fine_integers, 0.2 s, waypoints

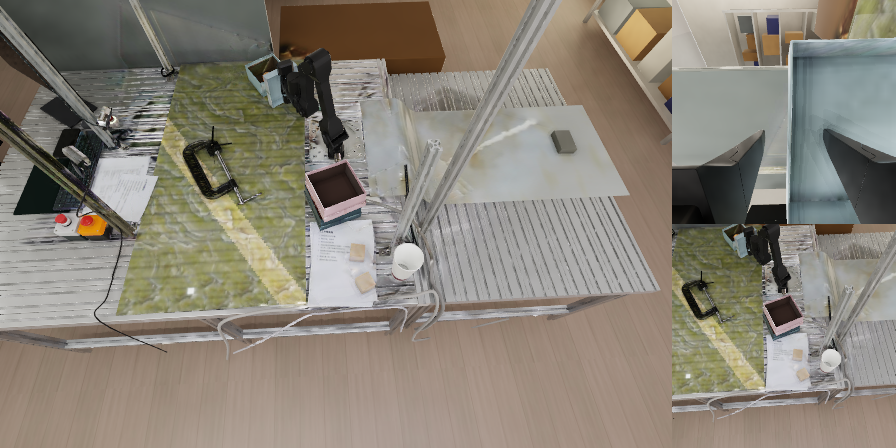R 228 -321 146, 43 -90 -1, -1 0 -100, 52. Camera 2 865 1084, 0 -45 -89, -100 0 0
22751,-32055,14565,-4531,19812,-19731,5205

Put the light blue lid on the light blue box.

22400,-31798,14585,-5168,21129,-18493,5207
